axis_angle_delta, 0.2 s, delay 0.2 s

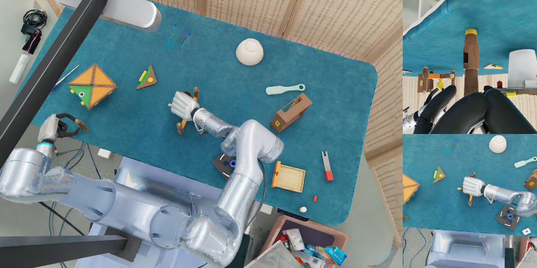R 420 9 96, 18 -1 -98, 3 100 0, 32, tips -22 89 119, -41 114 146, -39 76 93, -50 75 74, -64 75 60. L 218 379 81, 64 -58 -50, 67 74 0, 33, tips 12 93 123, 34 117 149, 30 72 85, 43 79 70, 57 75 56. Camera 7 -193 1224, 28 10 -95, 34 -94 0

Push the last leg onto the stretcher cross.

right position: 0.1 -0.1 -1.2; rotation: 0.41 0.30 -0.86 0.1; gripper: 3.7; thumb: 0.0 0.0 0.0; index: 0.0 0.0 0.0
left position: 0.8 -0.5 -0.6; rotation: 0.07 0.01 -1.00 0.8; gripper: 3.9; thumb: 0.0 0.0 0.0; index: 0.0 0.0 0.0; ring: 0.0 0.0 0.0
